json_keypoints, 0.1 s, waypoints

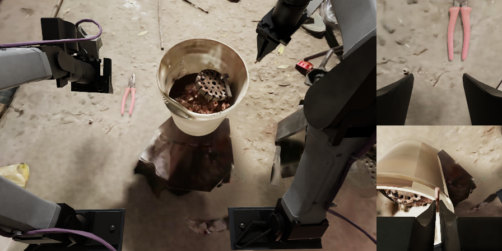R 415 -222 296, 5 -8 -100, -71 -70 2, 4. L 404 255 150, 46 -4 -89, -8 -100 0, 66. Camera 72 -21 696, 35 -2 -94, -1 -100 1
{"right": {"points": [408.1, -212.4, 415.0, 423.1, -213.9, 295.4, 406.0, -230.7, 295.8]}, "left": {"points": [348.9, 259.5, 256.6, 400.4, 211.8, 150.2, 407.5, 297.5, 150.0]}}

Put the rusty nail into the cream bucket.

{"right": {"points": [380.9, -163.0, 452.8, 409.2, -163.0, 335.7, 401.2, -181.3, 335.5]}, "left": {"points": [349.5, 259.0, 257.5, 400.7, 211.2, 151.0, 408.0, 296.9, 150.8]}}
